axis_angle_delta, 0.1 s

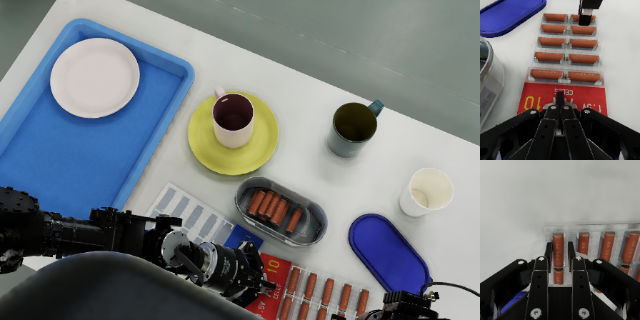R 210 -205 19, 0 7 -100, -12 99 7, 24. L 220 -29 17, 15 -70 -70, -98 -21 -1, 0. Camera 112 -23 1000, 30 14 -95, 42 -91 0

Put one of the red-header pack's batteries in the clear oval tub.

right rotation: 0.51 0.68 -0.53 0.1; gripper: 2.1
left position: -0.4 0.3 -0.4; rotation: 0.91 0.40 -0.12 0.9
